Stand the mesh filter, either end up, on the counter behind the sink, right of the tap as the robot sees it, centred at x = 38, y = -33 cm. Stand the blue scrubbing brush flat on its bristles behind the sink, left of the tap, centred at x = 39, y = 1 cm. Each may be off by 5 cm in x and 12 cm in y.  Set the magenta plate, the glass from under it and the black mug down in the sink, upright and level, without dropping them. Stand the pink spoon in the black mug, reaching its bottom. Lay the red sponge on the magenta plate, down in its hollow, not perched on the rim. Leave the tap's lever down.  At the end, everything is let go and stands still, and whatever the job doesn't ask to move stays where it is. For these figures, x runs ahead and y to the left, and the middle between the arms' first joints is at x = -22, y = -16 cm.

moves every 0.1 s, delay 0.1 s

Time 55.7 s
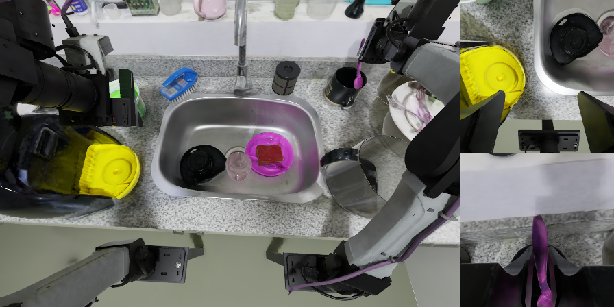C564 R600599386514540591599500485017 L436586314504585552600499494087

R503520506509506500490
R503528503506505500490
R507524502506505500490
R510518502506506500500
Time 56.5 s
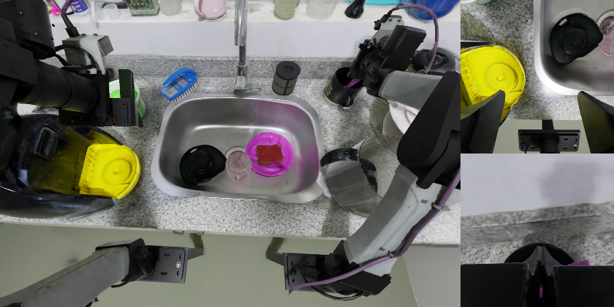C564 R600613387516535592599499483000 L436586314504585552600499494087

R501497500
R502495501
R501494502
R501493502
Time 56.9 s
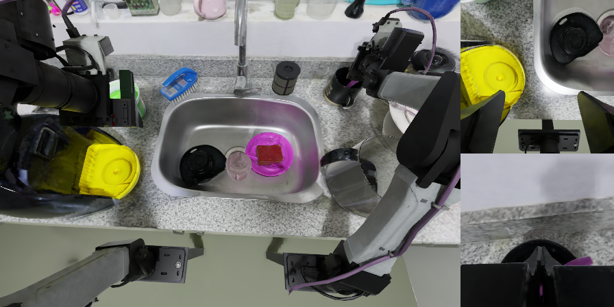C564 R600614387516537592599499483000 L436586314504586552600499494087

R501493502
R501494502
R501496501
R501497500
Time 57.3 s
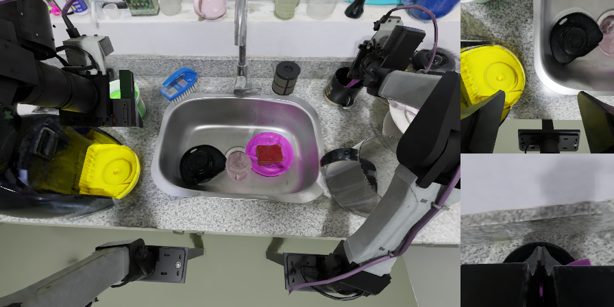C564 R600613387516536592599499483000 L436586314504586552600499494087

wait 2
R495489495501500500514
R489480490501500500514
R483477486496498500519
R479474481491497500508
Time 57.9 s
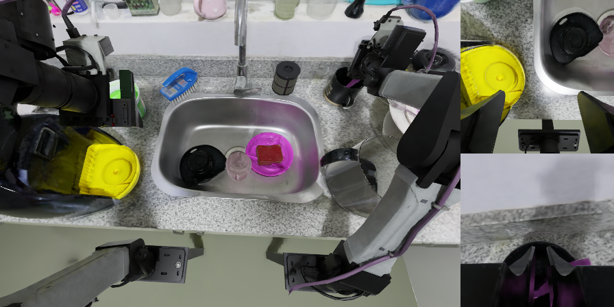C564 R600613387516537592599499483015 L436586314504586552600499494087

R470481480481493502513
R465488481472490502509
R467497483470489502509
R469515481469489503505
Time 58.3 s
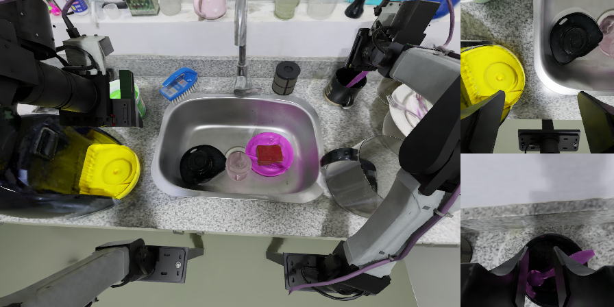C564 R594603385511549586599498489030 L436586314504586552600499494087

R476550483472492504500
R481574485475495504500
R485572487481496504500
R488553492489497502500
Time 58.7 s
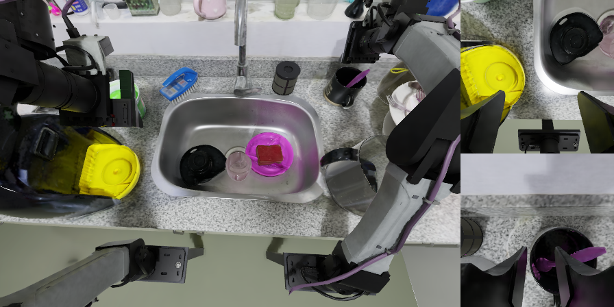C564 R589607384505564576600498494033 L436586314504586552600499494087

R492539494494498501494
R495535495496498501494
R496527499
R497521501
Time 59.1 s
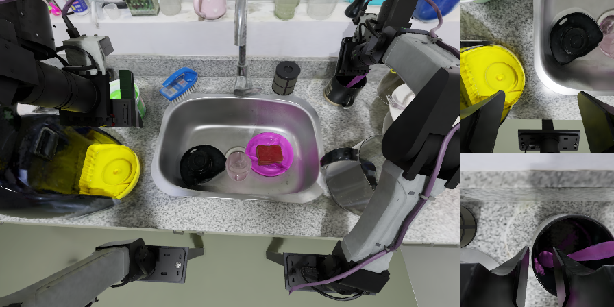C564 R588616381504570572600500495028 L436586314504586552600499494087

R497518502
R496518501
R496518500
R496519500
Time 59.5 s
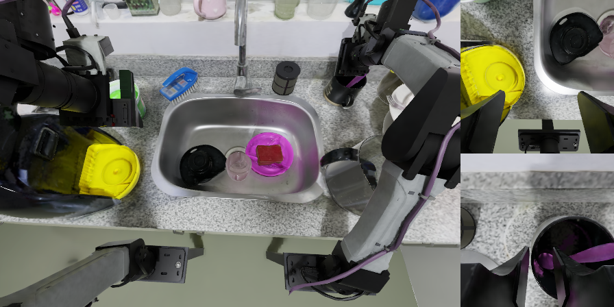C564 R588616382504569572600499495028 L436586314504586552600499494087

R496517499
R496511500
R497503501
R497497502
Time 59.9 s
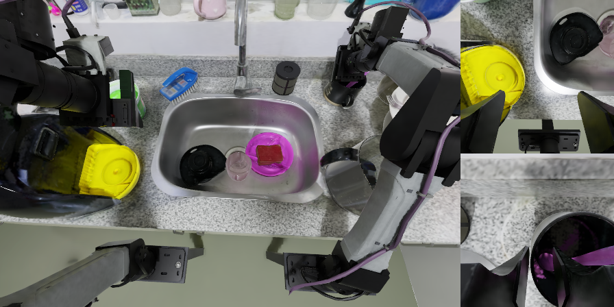C564 R588622381503571571600500496028 L436586314504586552600499494087

R498496501
R498497500
R498498500
R499498499
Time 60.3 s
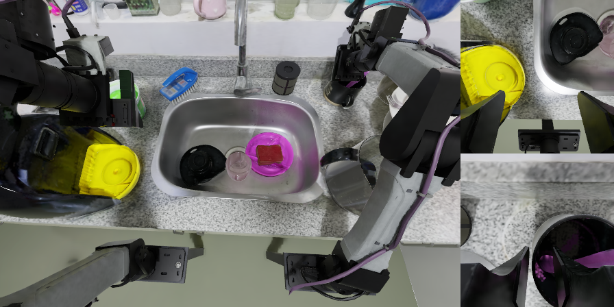C564 R588621382503570571600500496028 L436586314504586552600499494087

R499498499
R500498499
R500498499
R500498499
hold
R500498499
R500498499
R500498499
R501497500
R501497500
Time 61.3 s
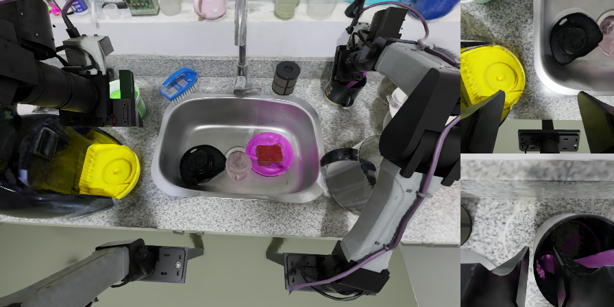C564 R587622382502570571600500497028 L436586314504586552600499494087

R501497500
R501498500500501500472
R501500500499501500472
R501487499499501500488
R502475497499501499494
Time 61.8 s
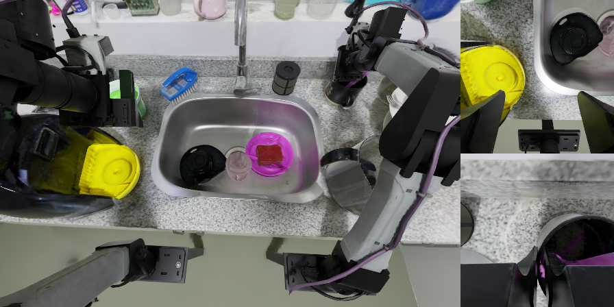C564 R587622382501570571600501497007 L436586314504586552600499494087

R500464494499501499494
R498454494501501499494
R484451487504499498494
R471449479506497498494
